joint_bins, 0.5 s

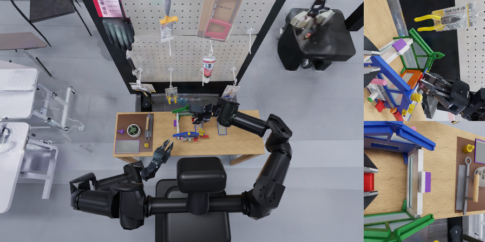R joints -69 -37 88 -96 -36 39 41, 453 -38 203, -1 51 -86, 100 3 1, 26. L joints -16 66 -81 -123 38 -15 38, 311 114 204, 81 -48 -33, -51 -86 0, 17. Camera 63 48 1354, 32 -1 -95, -3 -100 0

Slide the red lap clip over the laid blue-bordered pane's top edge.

131 124 130 132 131 119 130 0 128 128 128 128 128 128 128 40
